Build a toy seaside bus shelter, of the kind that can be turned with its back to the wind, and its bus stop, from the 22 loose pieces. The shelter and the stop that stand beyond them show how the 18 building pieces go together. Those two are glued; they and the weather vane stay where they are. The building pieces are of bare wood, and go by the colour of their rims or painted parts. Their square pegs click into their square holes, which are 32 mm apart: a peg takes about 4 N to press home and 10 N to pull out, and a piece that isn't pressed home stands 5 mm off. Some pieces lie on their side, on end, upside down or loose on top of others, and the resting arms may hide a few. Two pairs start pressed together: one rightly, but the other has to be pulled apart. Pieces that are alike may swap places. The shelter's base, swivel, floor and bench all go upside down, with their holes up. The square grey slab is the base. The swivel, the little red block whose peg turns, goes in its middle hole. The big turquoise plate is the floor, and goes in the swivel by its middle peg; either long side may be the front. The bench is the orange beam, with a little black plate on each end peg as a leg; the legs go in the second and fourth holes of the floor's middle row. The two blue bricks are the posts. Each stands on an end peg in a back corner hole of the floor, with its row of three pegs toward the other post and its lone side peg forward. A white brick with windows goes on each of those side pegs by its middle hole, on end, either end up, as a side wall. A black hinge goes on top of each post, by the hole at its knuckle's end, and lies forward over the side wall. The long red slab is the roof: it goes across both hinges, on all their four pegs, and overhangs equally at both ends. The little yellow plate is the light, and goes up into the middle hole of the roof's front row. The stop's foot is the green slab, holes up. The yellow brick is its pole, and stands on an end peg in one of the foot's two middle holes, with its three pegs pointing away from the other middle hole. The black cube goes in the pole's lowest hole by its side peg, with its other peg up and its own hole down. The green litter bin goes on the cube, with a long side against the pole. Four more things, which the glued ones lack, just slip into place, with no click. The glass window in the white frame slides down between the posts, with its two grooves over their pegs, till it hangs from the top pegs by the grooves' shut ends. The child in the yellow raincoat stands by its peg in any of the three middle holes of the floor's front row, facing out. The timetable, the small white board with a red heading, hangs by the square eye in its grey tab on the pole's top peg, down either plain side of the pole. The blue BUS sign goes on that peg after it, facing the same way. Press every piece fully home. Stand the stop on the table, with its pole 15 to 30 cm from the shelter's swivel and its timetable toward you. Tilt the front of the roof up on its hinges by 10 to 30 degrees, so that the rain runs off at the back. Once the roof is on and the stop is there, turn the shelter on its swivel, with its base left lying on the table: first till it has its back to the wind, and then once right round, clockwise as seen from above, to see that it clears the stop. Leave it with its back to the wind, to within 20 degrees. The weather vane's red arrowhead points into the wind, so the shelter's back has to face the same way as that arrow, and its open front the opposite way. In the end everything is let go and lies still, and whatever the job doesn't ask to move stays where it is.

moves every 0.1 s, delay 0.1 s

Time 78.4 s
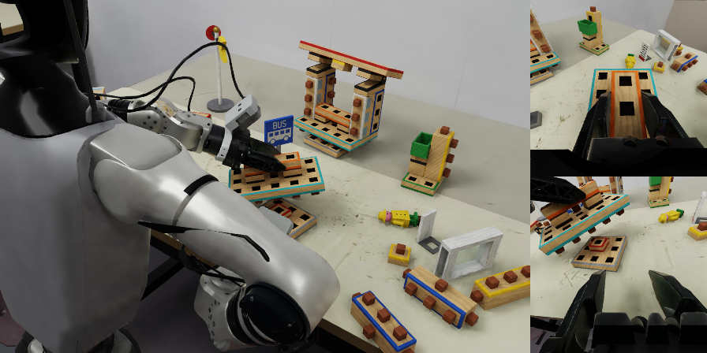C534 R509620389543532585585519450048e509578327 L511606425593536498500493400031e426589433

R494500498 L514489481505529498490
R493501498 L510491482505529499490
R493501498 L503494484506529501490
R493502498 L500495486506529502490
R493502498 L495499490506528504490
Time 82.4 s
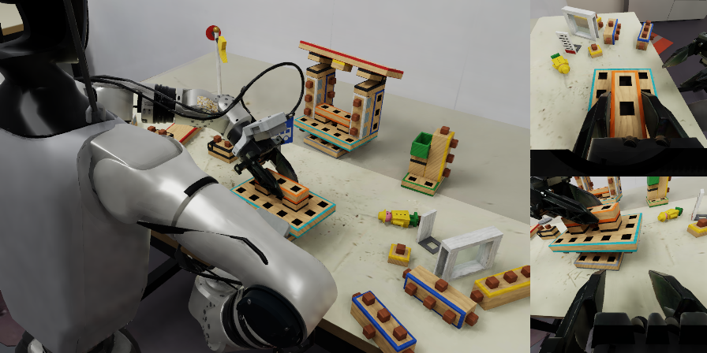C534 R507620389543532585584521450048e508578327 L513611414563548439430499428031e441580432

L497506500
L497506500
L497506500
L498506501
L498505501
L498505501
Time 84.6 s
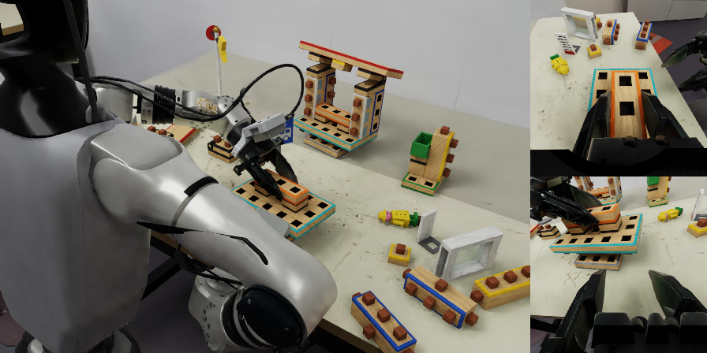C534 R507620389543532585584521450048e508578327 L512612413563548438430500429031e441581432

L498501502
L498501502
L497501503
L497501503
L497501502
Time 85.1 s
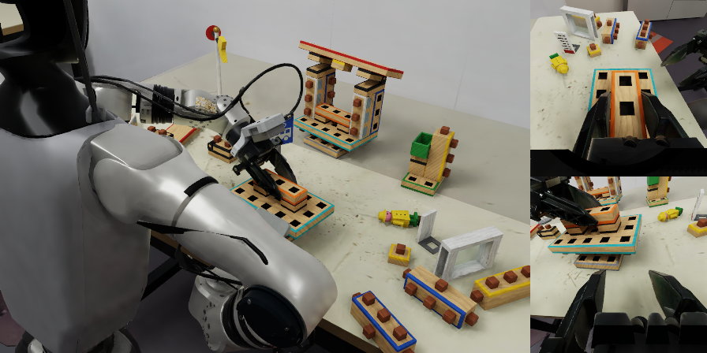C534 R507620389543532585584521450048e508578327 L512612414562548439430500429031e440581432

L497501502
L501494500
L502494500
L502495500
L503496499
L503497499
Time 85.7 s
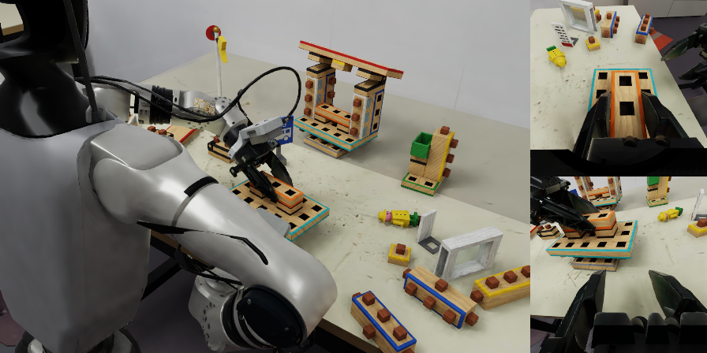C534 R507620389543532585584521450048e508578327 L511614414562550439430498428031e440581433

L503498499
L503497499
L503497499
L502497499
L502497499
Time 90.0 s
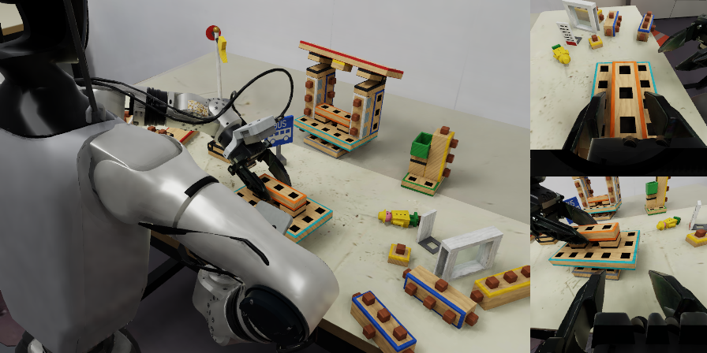C534 R510617393546526585584518449048e509579329 L508614418564548440431501427043e437582434

R537453539511514482500 L490480530492496497506
R542450535511518483500 L494480536489494495506
R546447529511522485500 L496483534490493494500
R549446524511525487500e506508525 L495485528492494494500
R555447514510531490500e505508526 L497490515495496495500
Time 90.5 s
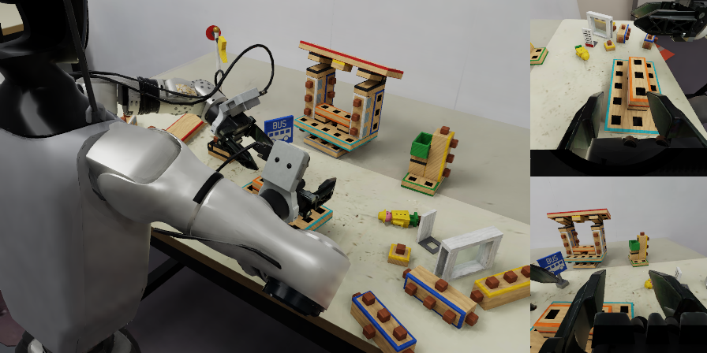C534 R526597409568499574574507433048e513581339 L503607431569539440436495423049e434580435

R560446506511535493500 L498495508497498498500
R561453494510538499500 L499497503
R559464484509539505500 L500498502
R551483476507538512500e499506526 L501497501
R544496473506535516500e496509524 L501497501
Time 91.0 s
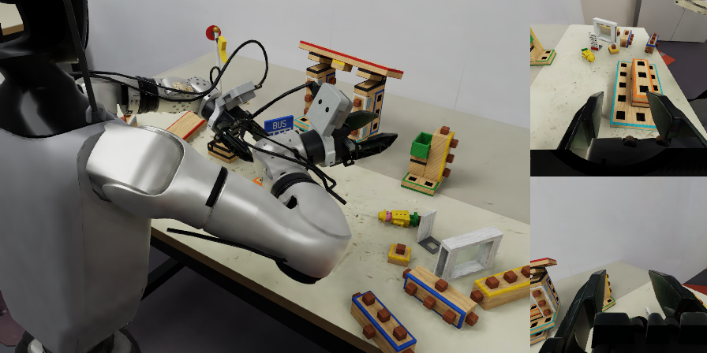C534 R549580409595490530531515406048e514584352 L502606434571536440438494422049e433580436

R534514471504532522500 L501497500
R527525470502531526500 L501497500
R512543475501526531500 L501498500
R506553473498524533500
R494558480496518533500
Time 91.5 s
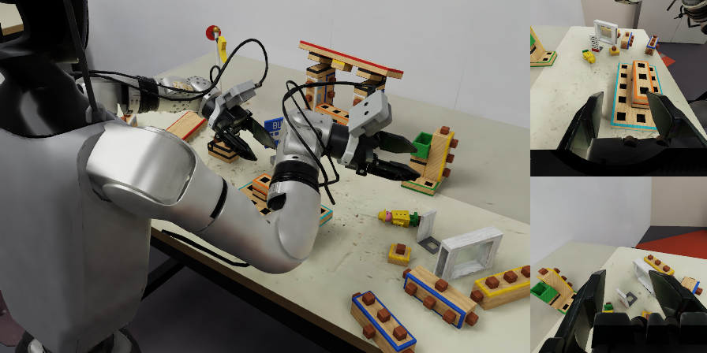C534 R559591401597524491486520403048e507594363 L503606434572536440438494422049e434580436

R486559488495512532500
R484550496496506526500
R486541500498503521500
R493530504500500513500e490500512
R499522506501499508500e492499512
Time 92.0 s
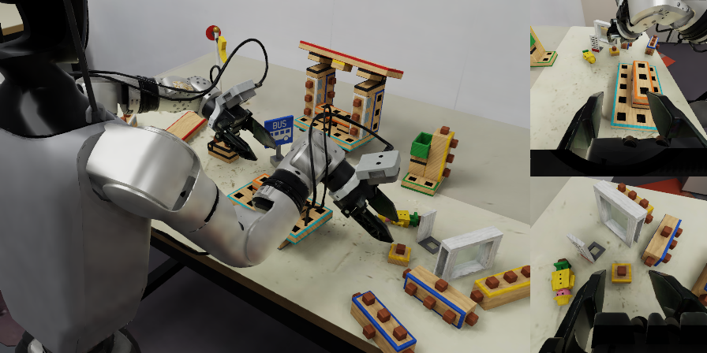C534 R552620395570565471463499407048e497600371 L503606434572535440438494422049e434580436

R504507504
R505497504
R502493508
R501492508502498499500
R501492509502498498500
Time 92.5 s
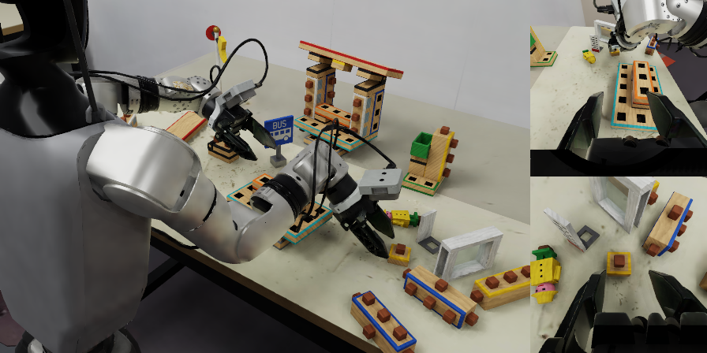C534 R552626394566569470462496407048e495600373 L503606434572535440438494422049e434580436

R501492509502498498500
R501494507
R501495505
R501497503
hold
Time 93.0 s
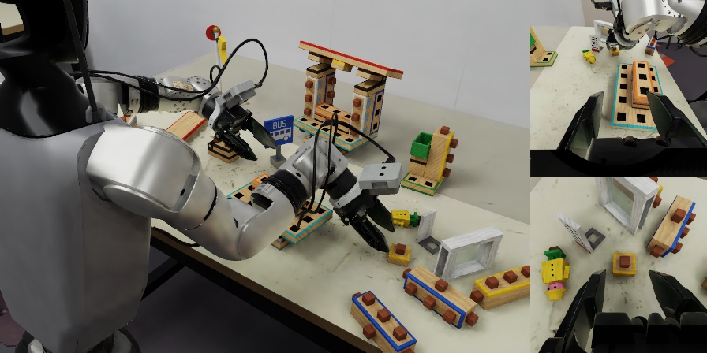C534 R552624396567569472464498407048e495600374 L503606434572535440438494422049e434580436

hold
hold
R506506498
R512512496
R516517494
R516518493
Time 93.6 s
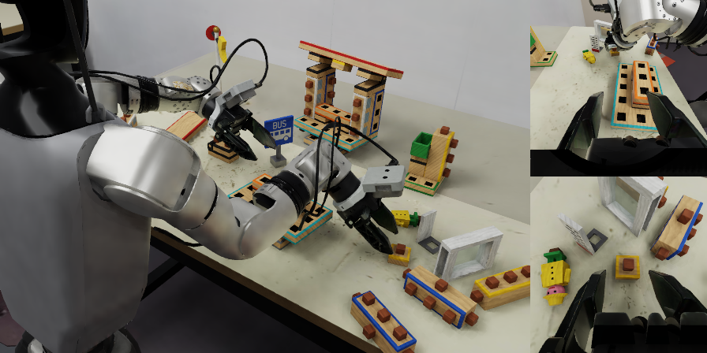C534 R555626396568568473465498406048e496599374 L503606434572535440438494422049e434580436

R513515493
R510511494
R506506496
R503503497
R502500497500500500460
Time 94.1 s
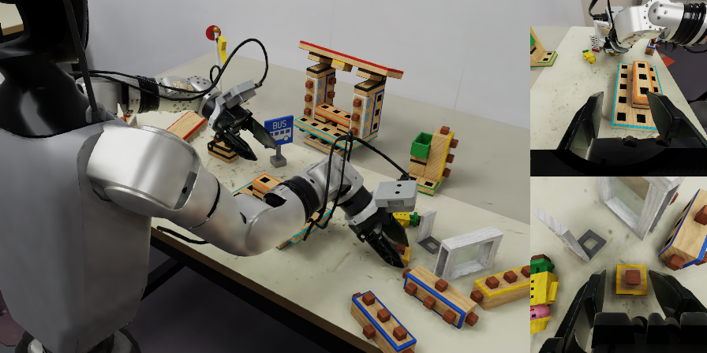C534 R559631395567569473465498406048e498598374 L503606434572535440438494422049e434580436

R501499497500500500460
R501500498500500500466
R500502497500501501470
R500502497499501501470
R500501498500501501470
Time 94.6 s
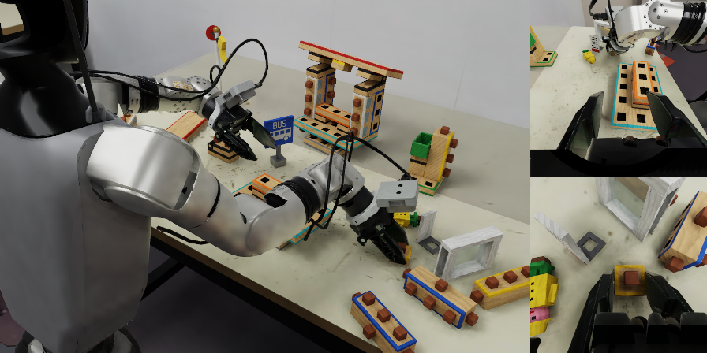C534 R559631394568569473465498406031e498598374 L503606434572535440438494422049e434580436

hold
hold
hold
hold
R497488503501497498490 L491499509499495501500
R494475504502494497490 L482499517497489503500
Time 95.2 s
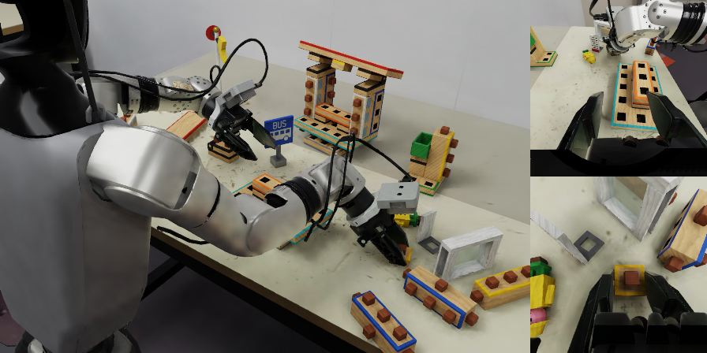C534 R559631394567569473464498407031e498598373 L502605434572536440438494422049e432580436

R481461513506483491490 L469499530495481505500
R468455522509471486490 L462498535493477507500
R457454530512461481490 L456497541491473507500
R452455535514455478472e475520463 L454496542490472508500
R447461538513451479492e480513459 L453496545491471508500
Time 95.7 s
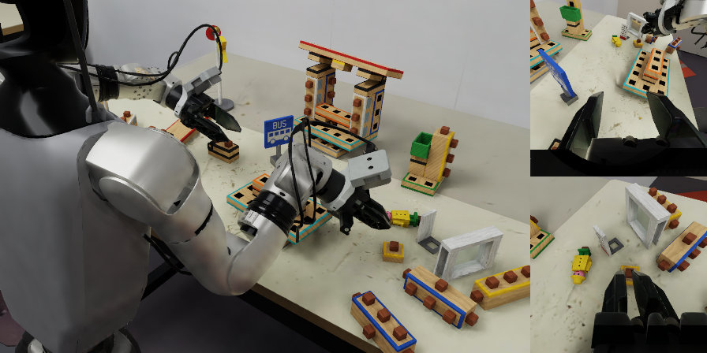C534 R551617398581559498491509401009e492605364 L488605449583539461463485408049e416577438

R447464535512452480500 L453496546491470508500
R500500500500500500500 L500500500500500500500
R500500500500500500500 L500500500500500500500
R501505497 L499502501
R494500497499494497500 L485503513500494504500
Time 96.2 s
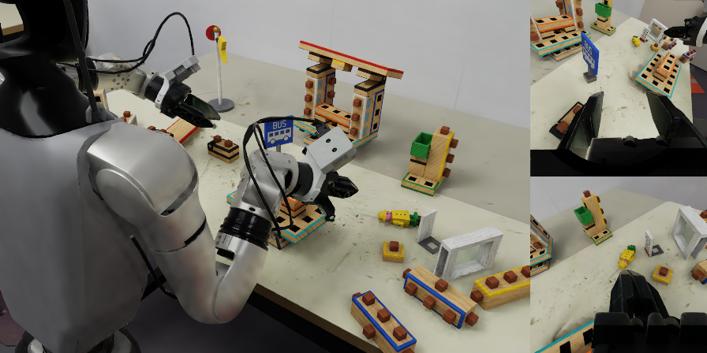C534 R539608408582543538533519408000e488608356 L479603458588541476484477404049e408574438

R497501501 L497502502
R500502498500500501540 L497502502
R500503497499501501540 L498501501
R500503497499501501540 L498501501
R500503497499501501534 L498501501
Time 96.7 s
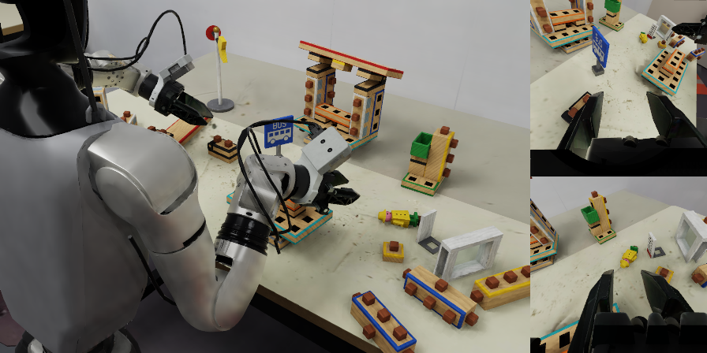C534 R537608408581541543539517410038e488608353 L476603461588544481490477403049e407573438

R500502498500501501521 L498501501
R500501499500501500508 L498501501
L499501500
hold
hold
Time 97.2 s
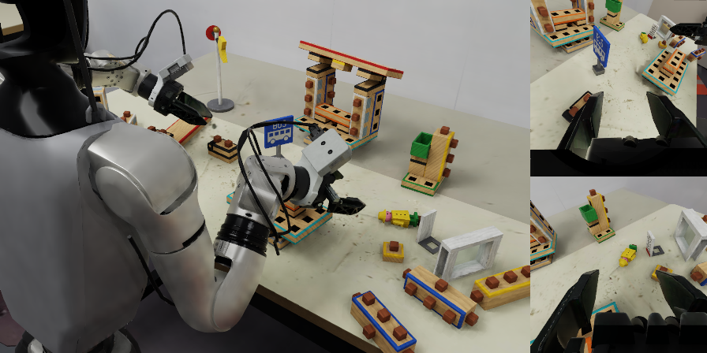C534 R537608408581541542538517409064e487608353 L475604461588544481491476403049e406573438

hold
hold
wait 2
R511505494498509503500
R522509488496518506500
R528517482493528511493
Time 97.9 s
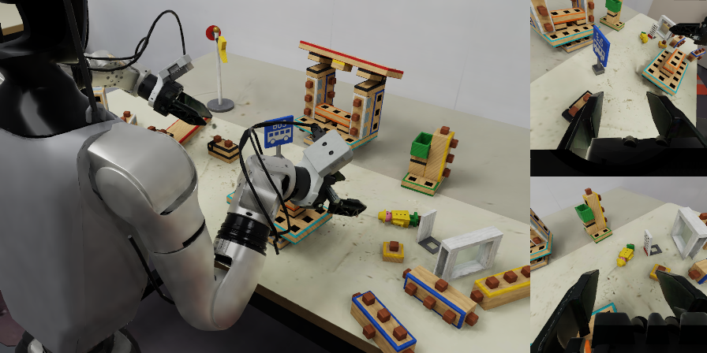C534 R539609407582543537533517407064e487608355 L475604461588544481491476403049e406573438

R527525477490533516493
R513530479487532520489
R502530482486528521492
R501528489489518515495
R507524493493510509500e499493518
